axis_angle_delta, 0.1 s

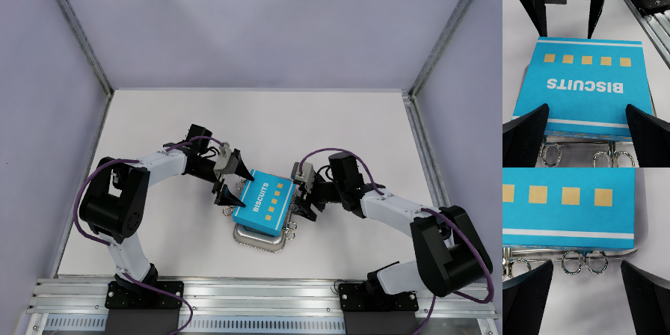R 260 -108 73, 26 76 -59, 95 -30 4, 74. L 263 41 125, -25 -94 -24, -97 26 -2, 81. Camera -180 18 965, 52 1 -85, 1 -100 -1

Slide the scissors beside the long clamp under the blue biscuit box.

right position: 0.3 0.8 -1.8; rotation: -0.34 0.78 -0.52 4.3; gripper: 7.4
left position: -0.1 0.0 -1.5; rotation: 0.41 0.91 0.00 2.4; gripper: 8.2
